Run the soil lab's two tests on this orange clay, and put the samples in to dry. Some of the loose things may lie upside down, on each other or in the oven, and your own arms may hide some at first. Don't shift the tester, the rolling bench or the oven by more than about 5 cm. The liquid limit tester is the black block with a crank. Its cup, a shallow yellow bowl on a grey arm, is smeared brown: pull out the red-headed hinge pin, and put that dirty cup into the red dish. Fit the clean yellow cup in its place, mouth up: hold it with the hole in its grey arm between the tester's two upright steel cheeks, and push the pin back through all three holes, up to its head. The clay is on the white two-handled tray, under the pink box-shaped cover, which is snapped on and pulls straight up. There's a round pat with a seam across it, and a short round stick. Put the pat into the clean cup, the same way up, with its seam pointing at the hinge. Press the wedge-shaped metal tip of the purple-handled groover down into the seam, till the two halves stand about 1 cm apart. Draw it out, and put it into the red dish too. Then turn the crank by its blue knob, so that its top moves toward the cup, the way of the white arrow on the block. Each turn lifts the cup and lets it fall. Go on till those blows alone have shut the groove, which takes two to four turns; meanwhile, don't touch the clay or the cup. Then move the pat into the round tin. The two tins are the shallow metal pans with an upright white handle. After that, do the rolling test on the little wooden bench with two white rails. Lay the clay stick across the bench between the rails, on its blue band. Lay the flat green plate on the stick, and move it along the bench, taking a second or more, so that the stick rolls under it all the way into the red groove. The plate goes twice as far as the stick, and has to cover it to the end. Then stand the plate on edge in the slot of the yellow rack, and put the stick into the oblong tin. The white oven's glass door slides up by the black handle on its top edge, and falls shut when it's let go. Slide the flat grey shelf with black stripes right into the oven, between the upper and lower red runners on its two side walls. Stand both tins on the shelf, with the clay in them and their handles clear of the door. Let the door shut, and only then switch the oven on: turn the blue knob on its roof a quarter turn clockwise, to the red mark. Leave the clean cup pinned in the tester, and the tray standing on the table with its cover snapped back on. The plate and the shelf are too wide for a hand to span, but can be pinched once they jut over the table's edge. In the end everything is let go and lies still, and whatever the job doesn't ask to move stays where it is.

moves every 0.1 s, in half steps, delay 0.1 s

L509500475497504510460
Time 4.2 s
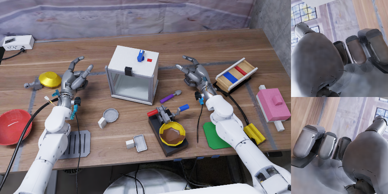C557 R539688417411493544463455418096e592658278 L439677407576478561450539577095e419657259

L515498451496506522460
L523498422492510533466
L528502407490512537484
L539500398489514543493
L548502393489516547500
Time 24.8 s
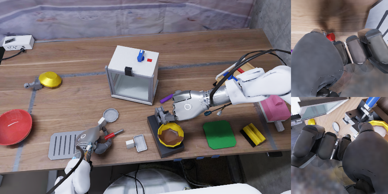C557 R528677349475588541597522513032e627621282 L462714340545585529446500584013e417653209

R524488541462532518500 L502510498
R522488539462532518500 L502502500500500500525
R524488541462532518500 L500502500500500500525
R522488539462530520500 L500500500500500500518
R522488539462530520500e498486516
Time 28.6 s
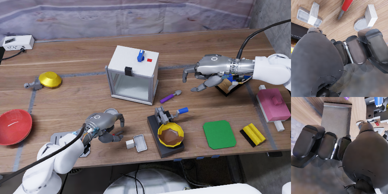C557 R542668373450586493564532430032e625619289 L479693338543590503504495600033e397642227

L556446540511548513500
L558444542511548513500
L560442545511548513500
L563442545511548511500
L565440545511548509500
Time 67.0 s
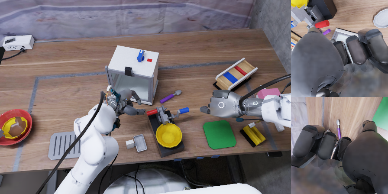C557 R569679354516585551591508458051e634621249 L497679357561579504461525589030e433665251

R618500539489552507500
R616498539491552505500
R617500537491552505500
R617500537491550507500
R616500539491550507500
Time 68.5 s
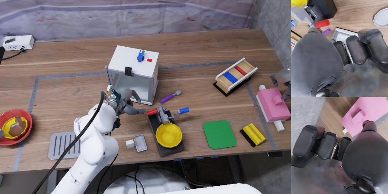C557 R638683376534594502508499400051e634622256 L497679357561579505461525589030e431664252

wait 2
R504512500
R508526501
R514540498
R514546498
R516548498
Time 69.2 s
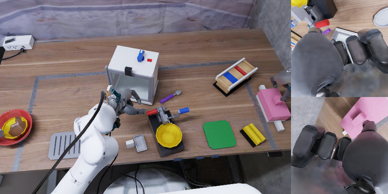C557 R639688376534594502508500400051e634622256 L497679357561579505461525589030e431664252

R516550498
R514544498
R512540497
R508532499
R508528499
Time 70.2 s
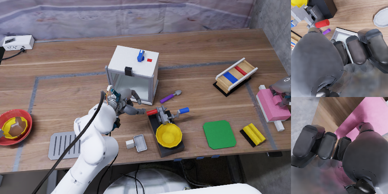C557 R644700376534594502508500400032e632625257 L497679357561579505461525589030e431664252

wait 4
R498478498 L505494472507504507507
R498456498 L510488445514510516507
R482430500 L524486412520518522500
R466416500 L529488397523522525500
R438410497 L545496400525528529500
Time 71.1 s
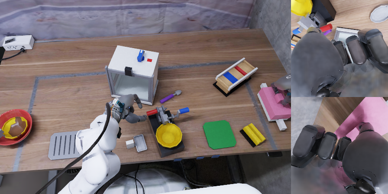C557 R642693375534594501507498400032e633623256 L498675347551585512465508593036e427663246

R422408492502498500490 L556508412525532531500
R404410492 L569516435525534531500
R400412495502496500490 L574520452523534533500
R389428504 L578524468523536533500
R384436514504496498490 L581524481523536533500
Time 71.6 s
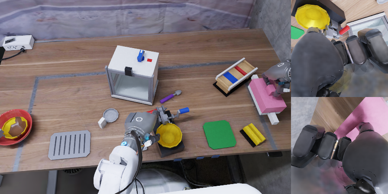C557 R621673373534594500508498400032e634621256 L513676331531592522493479598036e423662238

R375460523502494498490 L579522493523536533500
R372478528500494500490 L583522497523536531500
R377502537 L584520503525536531500
R382518546500496498490e474510590 L586522505525536531500
R394538553500494498490e454554590 L585522511525536533500
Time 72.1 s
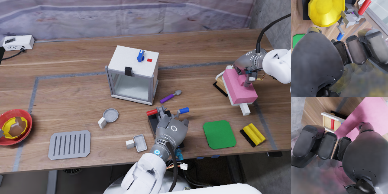C557 R592668379534594502509498400032e632616270 L532682329513593534531463588036e427663247

R391550561502494500490 L583522515525534533500
R408564564 L582520519525536533500
R418574566 L582520521523536531500
R435576557500498502490e442536554 L575520530523536533500
R442574550e449526545 L573520534523536533500
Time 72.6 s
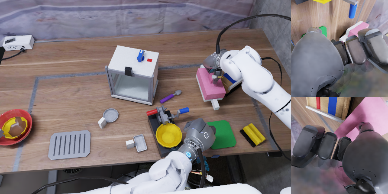C557 R570684394534594503512499401032e618631288 L552689332501587550566462565036e436662263

R466568535 L565518545522536535500
R478562520 L559518553520536534500
R495548510 L544518575518536536500
R500536504 L534520590516536538500
R502518502 L516516608516530536500
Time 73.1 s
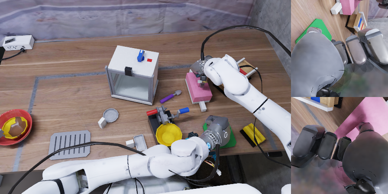C557 R563699400534594503513499401032e611636293 L566697342495578563592479534036e445653283

R500508500 L508514614512528534500
L499520600509520527500
L496522588508514519500
L499514548505508511500
L498504520
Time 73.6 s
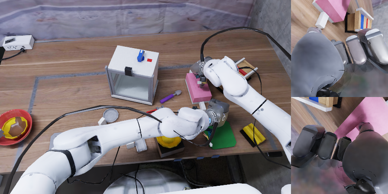C557 R563700400534594504513499401032e610637293 L567703365491571570599499514036e454640299

L504498502
hold
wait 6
L499512510
L498524520
L493534531
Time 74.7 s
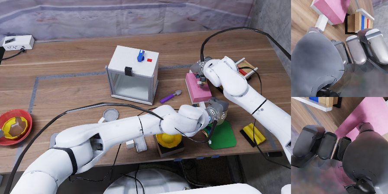C557 R563700400534594504513499401032e610637293 L568704366491571570599499513036e456638300

L492538537
L492536537
L492534533
L495526526
L496522522
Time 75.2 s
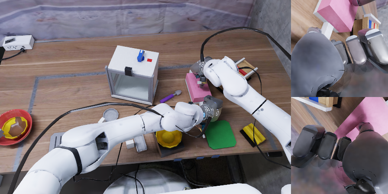C557 R563700400534594504513499401032e610637293 L566713374491571570599499513036e459638300

L498512514500500500462
L499504506500500500462
L502498502500500500487
L502498502500500500487
L502498502500500500487
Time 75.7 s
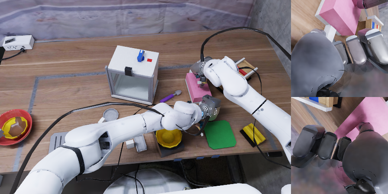C557 R563700400534594504512499401032e610637293 L566716376491571570599500513016e461637300

L500498500
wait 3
R500492500
R500484500
R500470500
R498456502 L498498504
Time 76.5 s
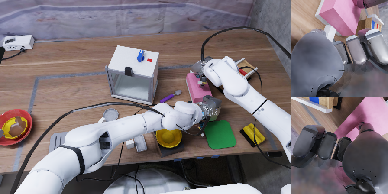C557 R564700400534594503512498401032e610636293 L566715375492571570599500512016e461637300

R495448506 L495500508
R495446508 L495500508
R497460508 L495500508
R497476508 L495500508
R499488506 L495500506
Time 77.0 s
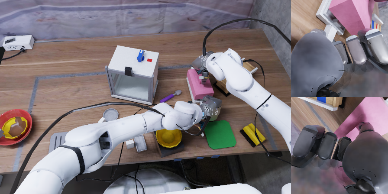C557 R563692399534594502512498401032e612634294 L566715375491571570599500513016e461637300

R499488508
R499488508
R501488506
R499490506
R499490508
R499490508
R499490506
R499490508
R501490508
R499490506
R499490506
R501490508
R501490508
R499490506
R499490506
R501490508
R499490508
R499490506
R501490506
R501490508
R501490508
R499490506
R499490506 L500500500500500500527
R499490508 L500500500500500500527
R499490508 L500500500500500500519
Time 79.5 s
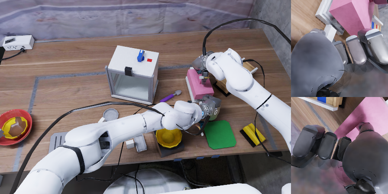C557 R563692399534594502512498401032e612634294 L566715376491571570599499513034e461637300

R501490506
R501488506
R501490508
R499490508
R499490508
R499490506
R499488508 L502482478
R499490508 L507460458
R499468510 L510442445497492488500
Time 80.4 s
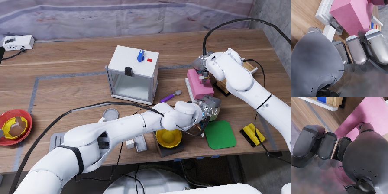C557 R563692399534594502512498401032e611634295 L565713374490571570599501514036e459638300

R497444512 L508436443494484477500
R471450541504492500490 L500444442492476467500
R448468569504486500490 L498450445490472463500
R428496587502484500490 L496458447486468460500
R421508598504482500490 L496460447486468460500
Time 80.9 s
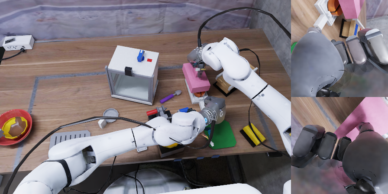C557 R556687407534594504519497402032e606632302 L566698362494576565592479532036e449647292

R417516602504482500490e415470577 L493458449486470458500
R419520602502482500490 L487460450486470458500
R427524595502484500490 L471460457486472458500
R436524588502486500490 L460460459487474456500
R459534564500490498490 L433458471487480454500
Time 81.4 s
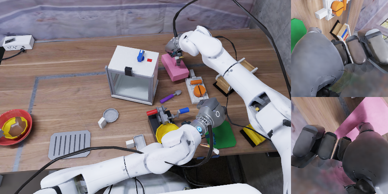C557 R534696431531594510536499407032e582625319 L561684352509582557565452559036e439658274

R475538544500494498490 L412458476485486452500
R495536524 L382462493487492454500
R503528512 L367464502491496457500
R503510508 L356470514494500463500
R506502505 L355476516494504467500
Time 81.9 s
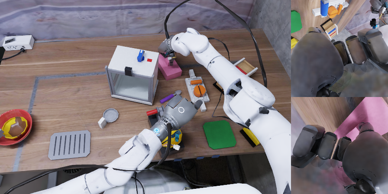C557 R530704436531594511538498408032e567619324 L540674349538578549542438566036e418656259

R506500501500500498526 L355478522497506472500
R506500501500500498526 L354480526499508474500
R504500500500500498520 L354486528499508476500
R502496504502500500505 L352490530498508478500
R502494504 L354492526496508477500
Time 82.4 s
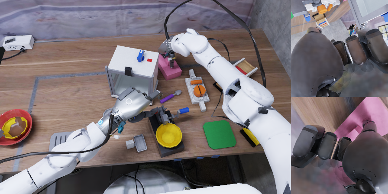C557 R530705436532594511539498408051e566619324 L508667353564565541528430566036e394638251

R502494504 L354492526496506477500
R501494506 L356494525494502477500
R501494506 L359496521490498477500
R501494506 L358504511482492478500
R502492504 L361508503478486480500
